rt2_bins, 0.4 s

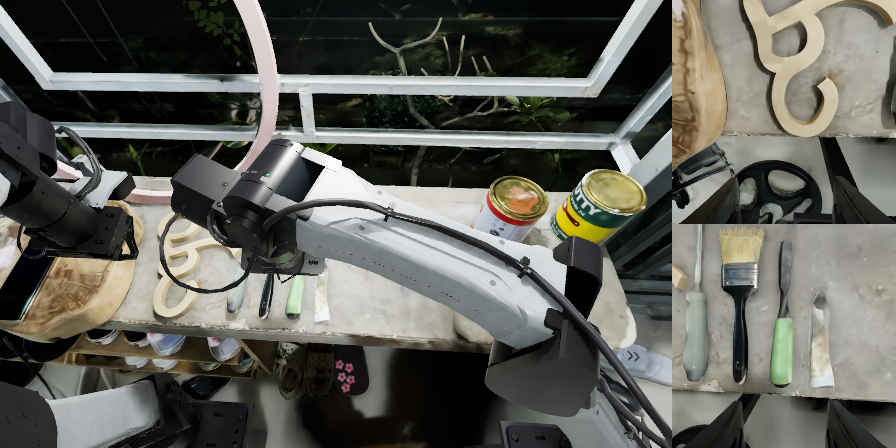R 222 133 191, 36 9 -93, 4 -100 -8, 41. L 216 404 193, 15 7 -99, 0 -100 -7, 48. Camera -17 33 629, 56 7 -83, 6 -100 -4

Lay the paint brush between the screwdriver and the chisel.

1 128 128 128 128 128 128 144 128 128 128 128 128 128 131
